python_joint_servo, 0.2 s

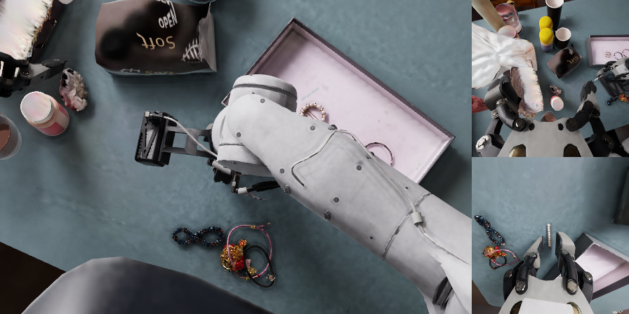R joints -16 -85 -13 -74 -30 -26 59, 337 83 24, -5 21 -98, 97 24 0, 23. L joints 110 -80 -122 -134 50 -29 -60, 352 343 218, 79 -22 -57, -26 -97 2, 120. Camera 197 -3 1033, 14 6 -99, 40 -92 0
right.servo_j([-0.277, -1.480, -0.221, -1.292, -0.529, -0.451, 1.026])
right.gripper.move(0.023)
left.servo_j([1.925, -1.401, -2.135, -2.335, 0.881, -0.501, -1.048])
left.gripper.move(0.120)

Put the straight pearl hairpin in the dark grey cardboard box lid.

right.servo_j([-0.291, -1.484, -0.231, -1.271, -0.545, -0.458, 1.006])
right.gripper.move(0.022)
